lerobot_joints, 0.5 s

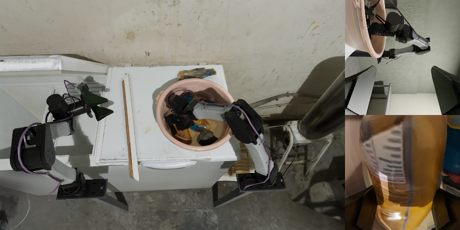R joints 48 129 87 -30 -3 21, 283 -45 336, 17 28 -95, 48 -86 -17, 74. L joints 9 91 33 58 77 -90, 305 271 573, 37 -93 0, 1 0 100, 87. Camera -172 21 1338, 48 -3 -88, -4 -100 1
{"right_j1.pos": 48.3, "right_j2.pos": 128.5, "right_j3.pos": 86.8, "right_j4.pos": -29.7, "right_j5.pos": -3.4, "right_j6.pos": 21.5, "right_grip.pos": 85, "left_j1.pos": 8.7, "left_j2.pos": 91.4, "left_j3.pos": 32.7, "left_j4.pos": 58.0, "left_j5.pos": 77.4, "left_j6.pos": -90.2, "left_grip.pos": 100}

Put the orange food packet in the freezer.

{"right_j1.pos": 47.4, "right_j2.pos": 122.3, "right_j3.pos": 91.7, "right_j4.pos": -40.5, "right_j5.pos": -6.0, "right_j6.pos": 21.5, "right_grip.pos": 39, "left_j1.pos": 8.7, "left_j2.pos": 91.4, "left_j3.pos": 32.7, "left_j4.pos": 58.0, "left_j5.pos": 77.4, "left_j6.pos": -90.2, "left_grip.pos": 100}
